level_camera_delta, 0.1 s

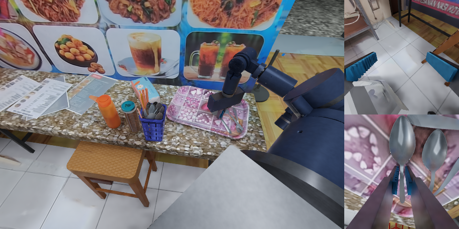R 244 657 544, 0 100 1, 93 0 37, 12. L -652 840 11, -51 66 55, 75 3 66, 91. Base. Head -42 50. Camera 682, 0 76 65, 100 1 0

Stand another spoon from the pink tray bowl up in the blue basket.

R498500500500498500488 B500500500
